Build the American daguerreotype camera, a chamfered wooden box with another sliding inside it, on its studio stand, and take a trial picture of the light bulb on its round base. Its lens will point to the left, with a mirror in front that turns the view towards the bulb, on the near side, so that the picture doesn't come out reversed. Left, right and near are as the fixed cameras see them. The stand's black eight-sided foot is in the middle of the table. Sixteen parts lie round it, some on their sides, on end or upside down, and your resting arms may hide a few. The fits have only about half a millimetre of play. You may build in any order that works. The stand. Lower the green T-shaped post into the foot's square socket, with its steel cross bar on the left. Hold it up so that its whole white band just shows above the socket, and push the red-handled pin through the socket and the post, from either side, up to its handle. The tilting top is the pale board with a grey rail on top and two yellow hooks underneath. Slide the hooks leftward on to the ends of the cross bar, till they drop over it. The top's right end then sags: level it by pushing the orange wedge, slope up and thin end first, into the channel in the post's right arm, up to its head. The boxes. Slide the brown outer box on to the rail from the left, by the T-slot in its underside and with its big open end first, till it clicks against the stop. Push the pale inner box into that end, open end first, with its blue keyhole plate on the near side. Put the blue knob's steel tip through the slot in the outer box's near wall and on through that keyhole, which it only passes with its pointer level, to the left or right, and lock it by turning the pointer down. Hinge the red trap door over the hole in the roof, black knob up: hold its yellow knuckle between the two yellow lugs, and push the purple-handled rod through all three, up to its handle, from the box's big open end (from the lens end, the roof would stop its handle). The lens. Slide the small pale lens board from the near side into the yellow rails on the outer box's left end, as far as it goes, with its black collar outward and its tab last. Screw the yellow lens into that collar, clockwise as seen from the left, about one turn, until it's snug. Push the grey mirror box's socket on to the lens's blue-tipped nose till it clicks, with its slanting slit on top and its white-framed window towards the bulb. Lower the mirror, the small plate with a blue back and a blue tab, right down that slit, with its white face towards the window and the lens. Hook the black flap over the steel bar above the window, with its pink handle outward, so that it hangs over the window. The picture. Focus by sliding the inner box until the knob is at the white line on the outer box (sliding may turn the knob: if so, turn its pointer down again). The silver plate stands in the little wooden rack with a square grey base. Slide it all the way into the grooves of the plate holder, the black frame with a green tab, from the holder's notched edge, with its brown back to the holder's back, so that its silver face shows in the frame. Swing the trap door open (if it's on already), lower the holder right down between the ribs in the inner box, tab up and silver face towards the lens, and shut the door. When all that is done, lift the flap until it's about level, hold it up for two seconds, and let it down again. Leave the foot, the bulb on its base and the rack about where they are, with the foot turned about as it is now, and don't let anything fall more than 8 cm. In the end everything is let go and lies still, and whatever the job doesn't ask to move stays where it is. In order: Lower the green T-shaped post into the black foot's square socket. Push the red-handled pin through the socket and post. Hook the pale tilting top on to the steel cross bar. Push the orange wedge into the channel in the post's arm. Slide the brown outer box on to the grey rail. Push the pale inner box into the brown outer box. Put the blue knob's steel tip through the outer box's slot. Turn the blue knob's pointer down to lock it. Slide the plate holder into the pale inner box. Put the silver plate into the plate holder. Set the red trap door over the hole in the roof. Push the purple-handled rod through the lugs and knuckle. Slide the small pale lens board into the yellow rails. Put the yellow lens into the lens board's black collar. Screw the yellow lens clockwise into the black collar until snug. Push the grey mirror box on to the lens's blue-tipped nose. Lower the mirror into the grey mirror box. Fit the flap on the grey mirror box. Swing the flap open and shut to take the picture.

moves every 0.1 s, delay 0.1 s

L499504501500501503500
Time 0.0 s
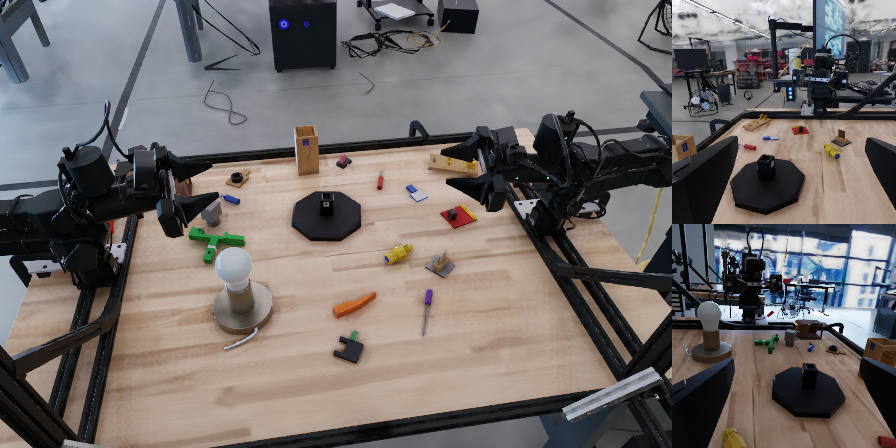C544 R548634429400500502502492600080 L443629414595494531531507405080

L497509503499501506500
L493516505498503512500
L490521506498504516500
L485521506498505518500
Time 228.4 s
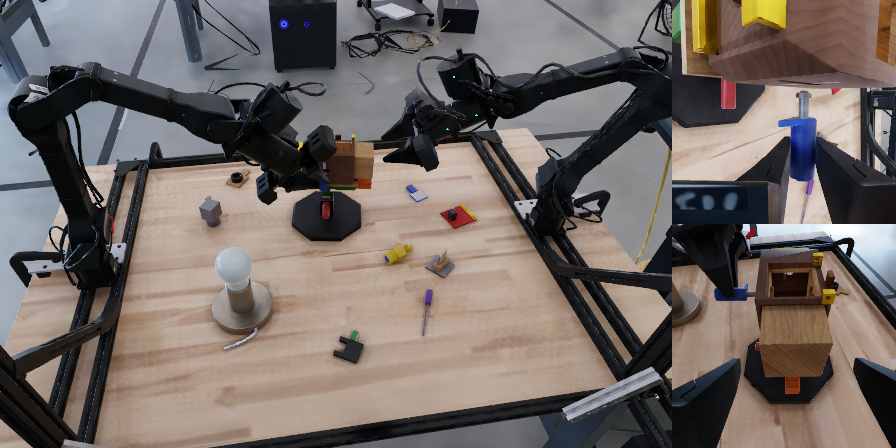C544 R521635445413549501502502600072 L492643428567570525572431498014

hold
L500498502
L500498505
L500499505
L501499504
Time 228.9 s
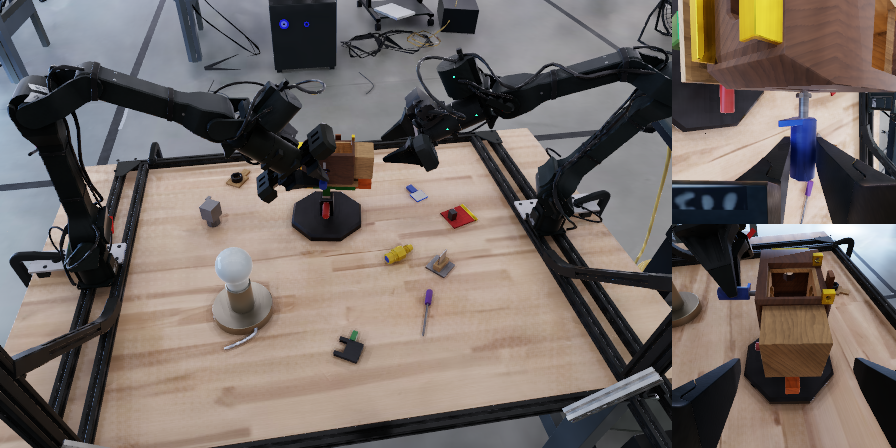C544 R521635445413549501502502600072 L492643429567570525572431499014

L501499504
L501499503
L501500502
hold
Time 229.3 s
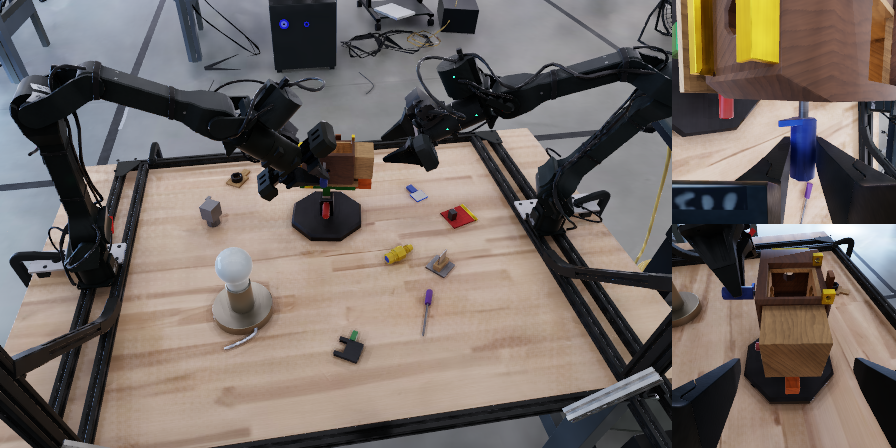C544 R521635445413549501502502600072 L492643431567570525572431499014

hold
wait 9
L500500501
L500500503
L501498504
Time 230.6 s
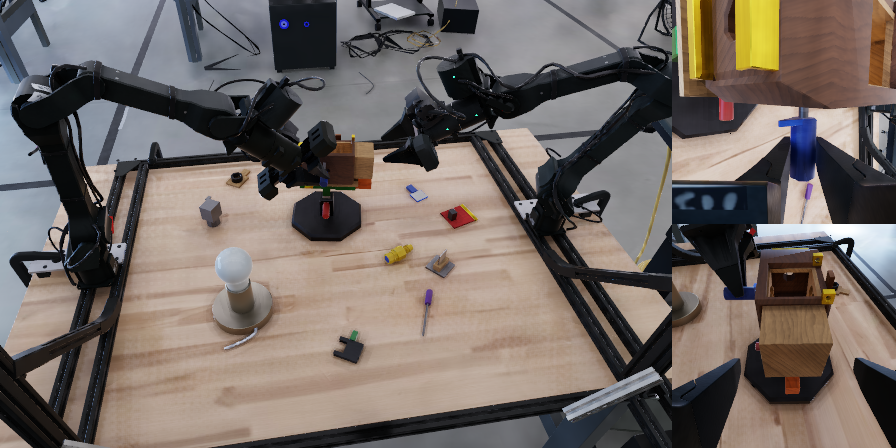C544 R521635445413549501502502600072 L492643431567570525572431498015

L500498505
L500500504
L500499503
L500499503
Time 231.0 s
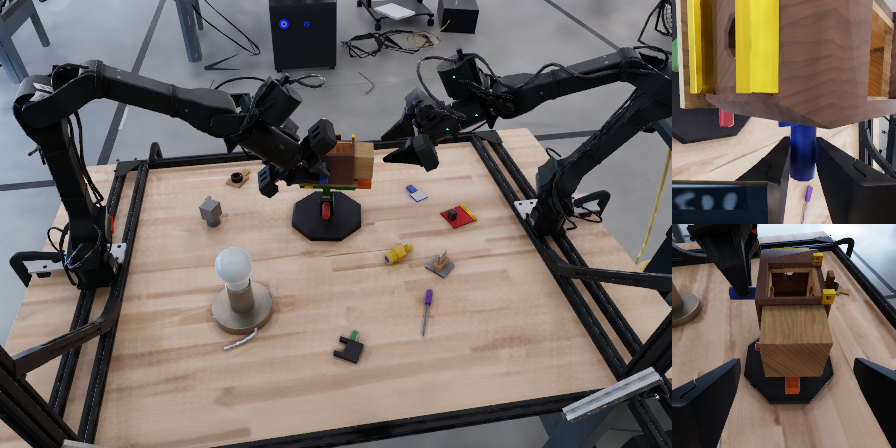C544 R521635445413549501502502600072 L492643433567570525572431499015

hold
hold
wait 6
L500501499500500497507
L501499500500500493500
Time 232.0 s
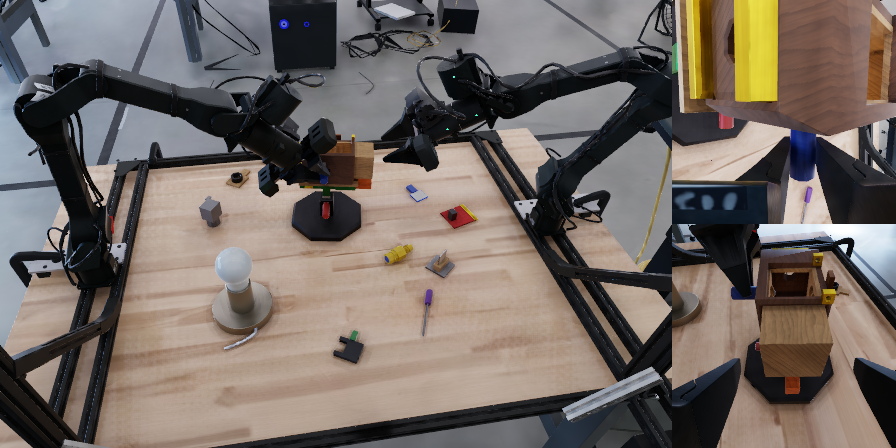C544 R521635445413549501502502600072 L492643433568569525571430498015

L500500500500500487500
L500499500500500483500
L500499500499500480500
L500500500499500480500
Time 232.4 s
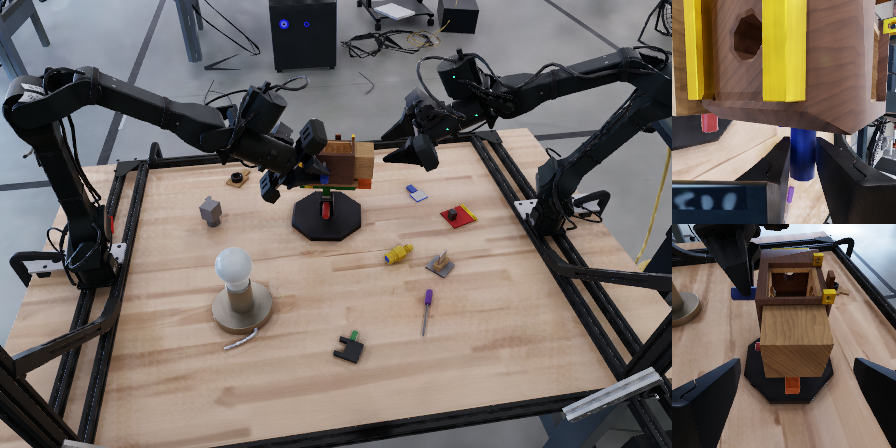C544 R521635445413549501502502600072 L493643433579555525558418498015

L500499500499500480500
L499499500500500481500
L499501499499500481500
L499500499500501480500
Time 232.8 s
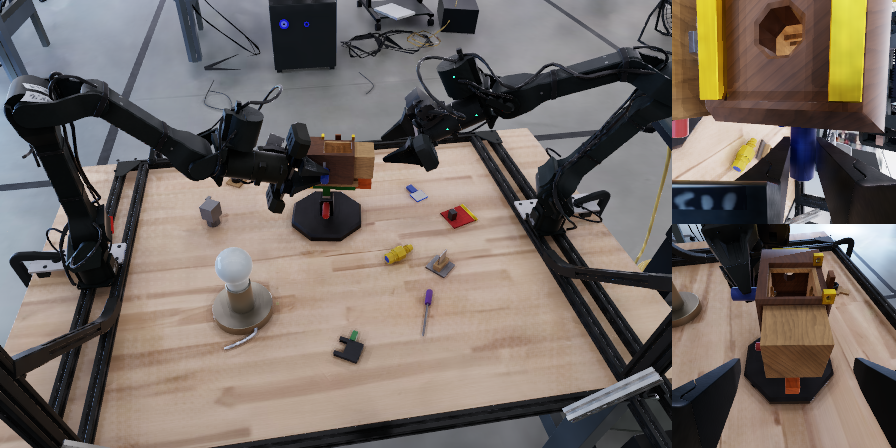C544 R521635445413549501502502600072 L493642433593529524530405499015

L499500499500501480500
L499500500500500481500
L499500500499500487500
L499500500499500492500
